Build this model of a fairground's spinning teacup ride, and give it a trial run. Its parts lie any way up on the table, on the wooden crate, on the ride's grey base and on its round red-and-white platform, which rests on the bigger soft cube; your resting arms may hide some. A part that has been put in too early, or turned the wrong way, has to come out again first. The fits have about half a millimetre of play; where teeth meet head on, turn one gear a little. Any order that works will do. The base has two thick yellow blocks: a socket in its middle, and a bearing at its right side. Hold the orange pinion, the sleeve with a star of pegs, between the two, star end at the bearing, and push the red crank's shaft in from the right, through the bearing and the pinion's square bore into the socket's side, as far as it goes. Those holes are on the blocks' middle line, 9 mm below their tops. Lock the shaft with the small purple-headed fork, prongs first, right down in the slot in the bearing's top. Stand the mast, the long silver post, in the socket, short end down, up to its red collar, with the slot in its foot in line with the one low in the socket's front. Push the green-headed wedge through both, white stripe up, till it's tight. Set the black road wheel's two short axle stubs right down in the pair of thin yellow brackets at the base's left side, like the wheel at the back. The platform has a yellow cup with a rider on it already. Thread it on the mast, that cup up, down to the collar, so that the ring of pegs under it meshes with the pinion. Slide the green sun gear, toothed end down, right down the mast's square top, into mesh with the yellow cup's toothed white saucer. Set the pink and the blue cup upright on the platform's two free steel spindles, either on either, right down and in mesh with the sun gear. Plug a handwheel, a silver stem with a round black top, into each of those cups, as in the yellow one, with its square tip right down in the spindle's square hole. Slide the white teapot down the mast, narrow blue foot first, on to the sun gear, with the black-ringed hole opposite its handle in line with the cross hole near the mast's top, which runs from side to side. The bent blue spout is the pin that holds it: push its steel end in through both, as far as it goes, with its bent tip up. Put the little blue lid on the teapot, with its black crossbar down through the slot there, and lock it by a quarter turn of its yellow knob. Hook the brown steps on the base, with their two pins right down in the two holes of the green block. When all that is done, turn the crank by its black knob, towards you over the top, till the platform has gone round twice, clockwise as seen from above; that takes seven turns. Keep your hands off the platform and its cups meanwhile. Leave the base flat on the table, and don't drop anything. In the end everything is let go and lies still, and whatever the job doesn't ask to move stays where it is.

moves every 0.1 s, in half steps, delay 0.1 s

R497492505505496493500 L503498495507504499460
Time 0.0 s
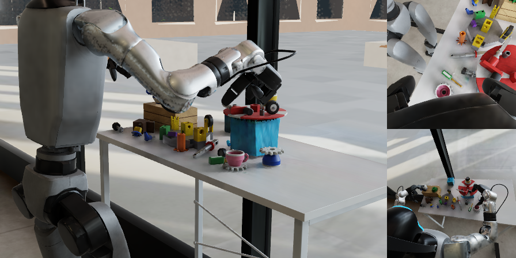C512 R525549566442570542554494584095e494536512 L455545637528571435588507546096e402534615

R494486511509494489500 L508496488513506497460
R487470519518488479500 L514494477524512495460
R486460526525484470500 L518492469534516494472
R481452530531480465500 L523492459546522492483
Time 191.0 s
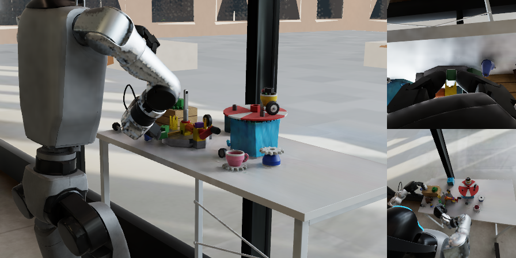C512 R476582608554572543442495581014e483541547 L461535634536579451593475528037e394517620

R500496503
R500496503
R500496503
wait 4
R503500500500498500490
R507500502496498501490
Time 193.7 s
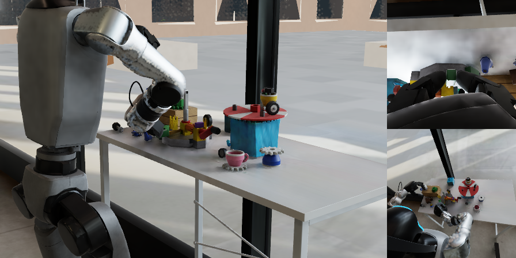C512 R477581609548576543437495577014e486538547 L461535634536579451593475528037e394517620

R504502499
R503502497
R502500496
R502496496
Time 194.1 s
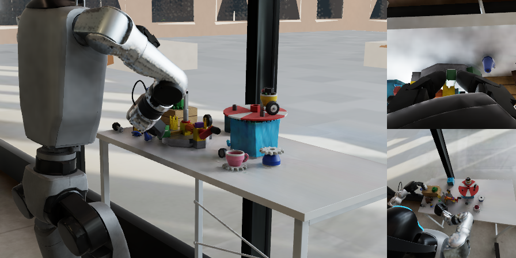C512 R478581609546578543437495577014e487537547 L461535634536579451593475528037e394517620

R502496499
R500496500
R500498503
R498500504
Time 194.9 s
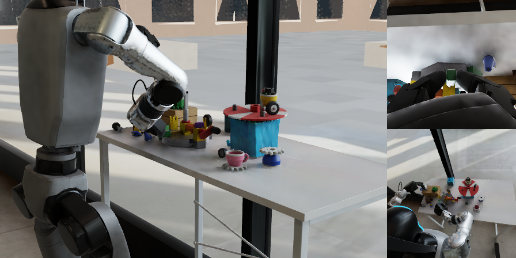C512 R478581610547578542437496578014e487537547 L461535634536579451593475528037e394517620

R500502494
R500500494
R497500497
R497500500
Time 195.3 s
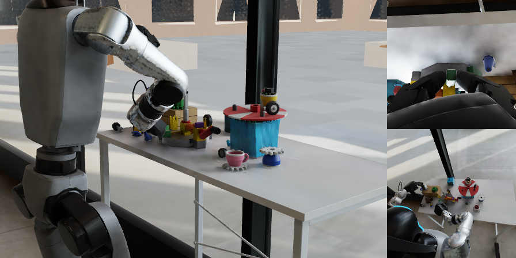C512 R478581609546578542437495578014e488537547 L461535634536579451593475528037e394517620

hold
hold
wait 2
R503500500
R503500500500500500491
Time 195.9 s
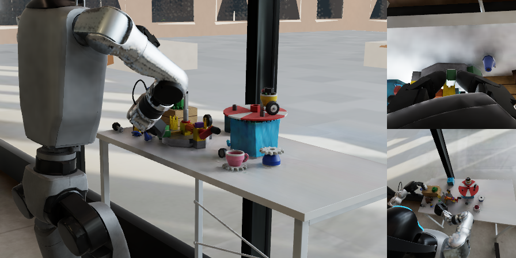C512 R478581609546578542437495578014e488537547 L461535634536579451593475528037e394517620

R504500502
R508500503
R510500505
R510500505
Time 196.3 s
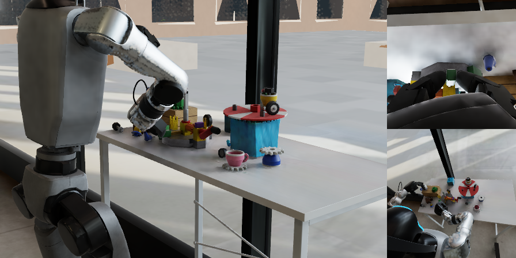C512 R478581610546578542437495578014e488537547 L461535634536579451593475528037e394517620

R512500505
R515500508
R514500507
R510500505
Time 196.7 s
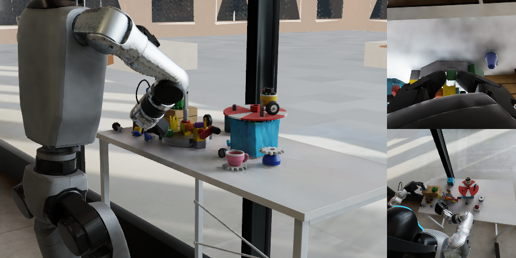C512 R480581611546578542437495578014e488537547 L461535634536579451593475528037e394517620

R504500502
hold
hold
R503500500500500500527
R503500500500500500527
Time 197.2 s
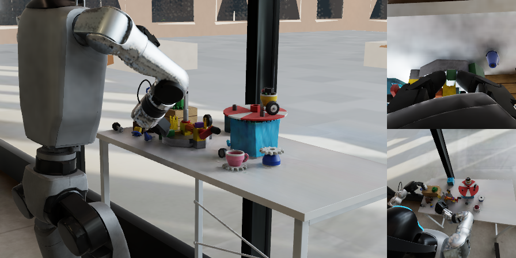C512 R481581611546578542437495578014e488537547 L461535634536579451593475528037e394517620

R503500500500500500519
R500500500500500500513
R499500498500500500509
R499500498500500500507
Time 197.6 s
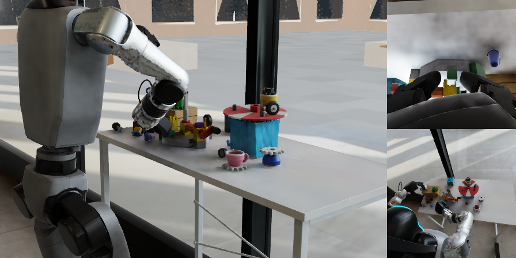C512 R481581611546578542437495578028e488537547 L461535634536579451593475528037e394517620

R497500500500500500506
R497500500500500500505
R498500501500500500505
hold
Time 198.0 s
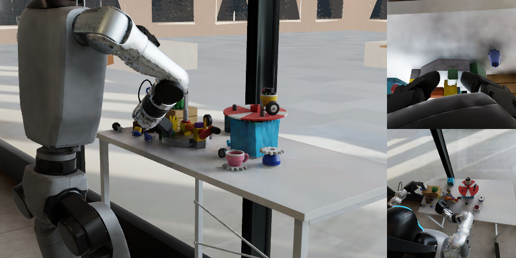C512 R481581611547578542438495578030e488536547 L461535634536579451593475528037e394517620

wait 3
R495492494
R488482489
R484460482
R489448475
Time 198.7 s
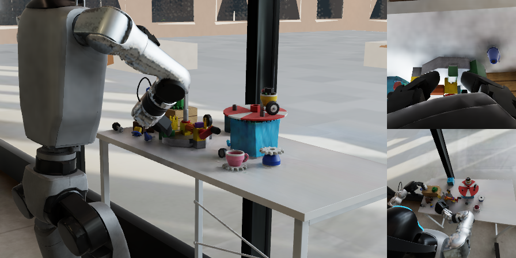C512 R481579610547578541438495579030e490535546 L461535634536579451593475528037e394517620

R522432467502502499500
R546424465503504500500
R579416460503508500500
R588412458503508503500
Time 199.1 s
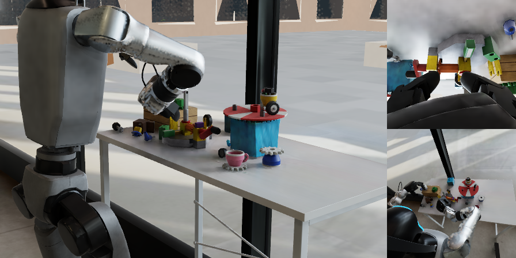C512 R490565603551576540441497581030e499524539 L461535634536579451593475528037e394517620

R601416454504508505500
R605426453504508505500
R606444455504508505500
R606456457504508505500
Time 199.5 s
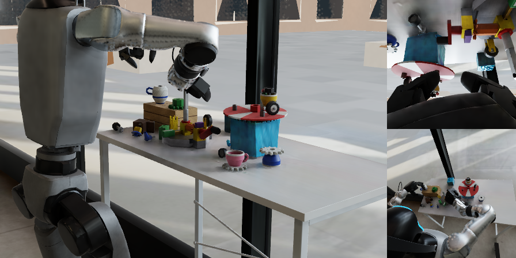C512 R509552596554575538447495585030e504513528 L461535634536579451593475528037e394517620

R605474459503510503500
R608484459503512503500
R599494464504510502500e496504477
R594498465504510502500e498510486
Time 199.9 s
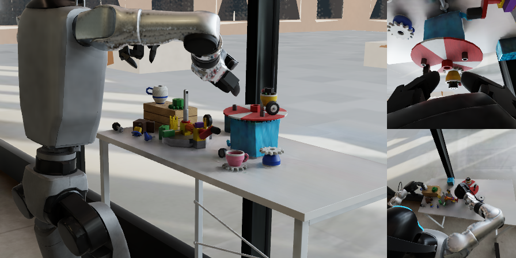C512 R526549588555575537451494587030e505508520 L461535634536579451593475528037e394517620

R583502470504510499500
R574504472504510499500
R560508477503510500500
R550508478504508502500
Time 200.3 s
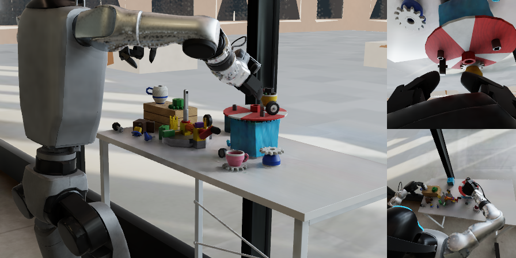C512 R540551584557574535454494589030e504510519 L461535634536579451593475528037e394517620

R532502485504506502500
R519498491504506502500
R510494496
R507496496
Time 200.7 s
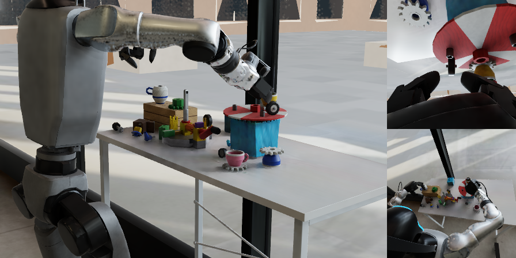C512 R543552582557574535455493589030e504511520 L461535634536579451593475528037e394517620

R507496496
R507496496
R506496498
R505498496
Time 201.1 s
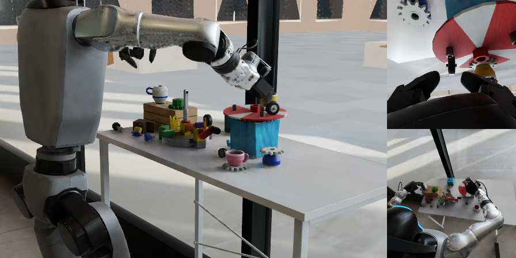C512 R543551582557574535456492590030e504511520 L461535634536579451593475528037e394517620

R503498497
hold
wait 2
R505506503
R510512505
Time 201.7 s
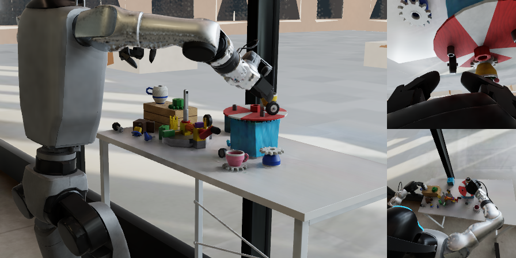C512 R544551582557574535457491590030e504512520 L461535634536579451593475528037e394517620

R514516507
R514516507
R510512505
R508512503
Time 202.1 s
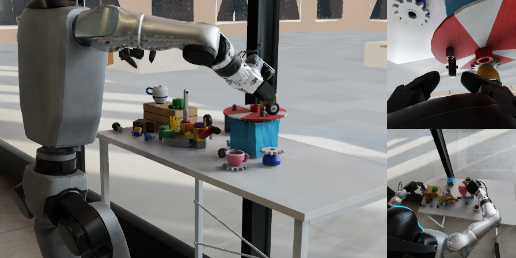C512 R546553583558574535457491590030e504513523 L461535634536579451593475528037e394517620

R508512503
R507512505
R508512503
R508512503
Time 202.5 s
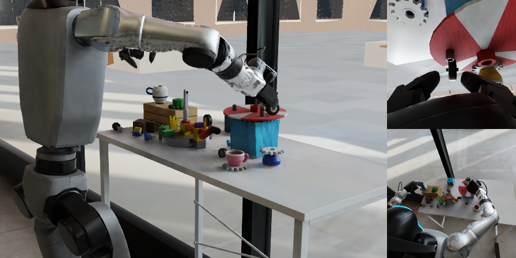C512 R547555584558574535457491590030e504515525 L461535634536579451593475528037e394517620

R505510503
R503504500
R500502500500498500468
R498502501500498500468
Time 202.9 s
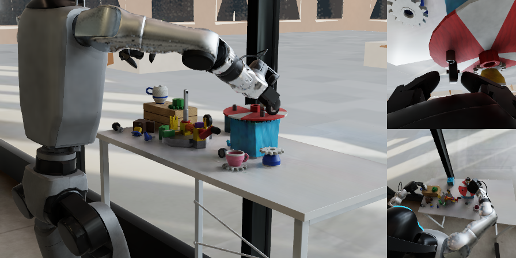C512 R548556584558574535457491590024e504516526 L461535634536579451593475528037e394517620

R498502501499498498478
R498502501497500500493
R498502501497500500493
R498502501498500501493
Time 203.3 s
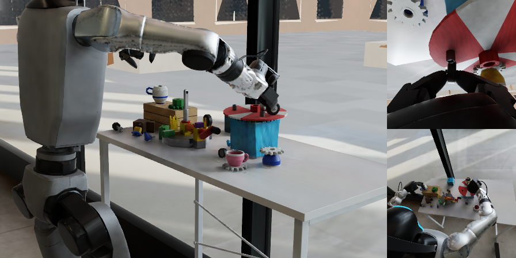C512 R548556584558574535457491590011e504516526 L461535634536579451593475528037e394517620

hold
hold
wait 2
R498488501 L502500496493500501515
R497476500 L506500492486498502515
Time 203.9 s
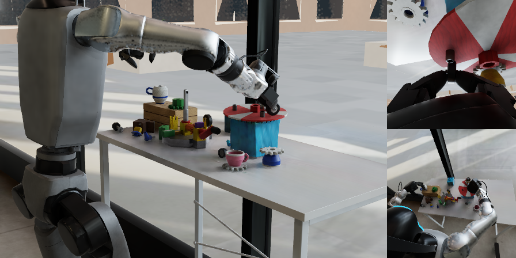C512 R548556584557574534457492590011e504516526 L461535634536579450593475528038e394517620

R487458503505496509493 L514498483473496502513
R477446507510494515493 L517496477466496501510
R457438514519488531493 L522496467454496503508
R440432523526484541493 L525494462447496504506
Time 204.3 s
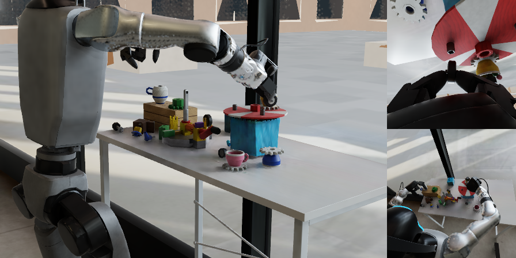C512 R546550584552577537455487589011e505511523 L463535631537571440592480533046e397518620

R424428529529480554493 L531492454436494503505
R414424533534476560493 L532494448429494504505
R406428535538474568493 L535494446425494505505
R406430535539474569493 L535490448426494504505
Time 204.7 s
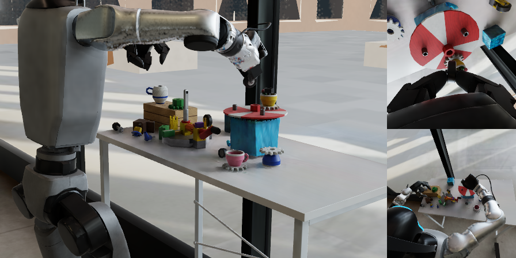C512 R531537589517581556456455578011e504507519 L469533622539540417591498542047e402522621

R404438536539474569493 L533490453430494505505
R406448532539474569493 L530490455435492504505
R410464531538476568493 L528490459442494503505
R410472531540476566493 L525490459446496502500
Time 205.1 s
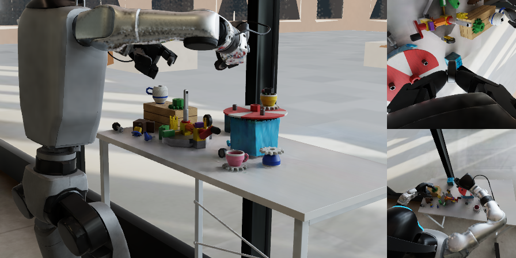C512 R516530594481569570468429562011e504507518 L474532616542510410589515543048e407527620

R419482529537478561493e499546514 L522494465452496502500
R425486526533480556493e499550517 L519492467456498501500
R435488523532484549493 L516494473462498502500
R442490522530484546493 L514496474467498502500
